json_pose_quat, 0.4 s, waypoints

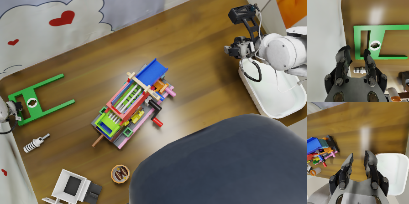R 406 -346 180, 52 16 -84, -5 -97 -22, 33. L 547 385 56, 25 6 -97, 1 -100 -6, 37. Camera 179 25 1030, 20 -9 -98, -42 -91 0
{"right": {"position": [0.406, -0.346, 0.180], "rotation": [0.099, -0.958, 0.053, -0.265], "gripper": 0.033}, "left": {"position": [0.547, 0.385, 0.056], "rotation": [0.029, -0.991, -0.001, -0.128], "gripper": 0.037}}

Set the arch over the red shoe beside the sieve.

{"right": {"position": [0.406, -0.347, 0.180]}, "left": {"position": [0.557, 0.388, 0.017], "rotation": [0.025, -0.991, -0.001, -0.128], "gripper": 0.038}}
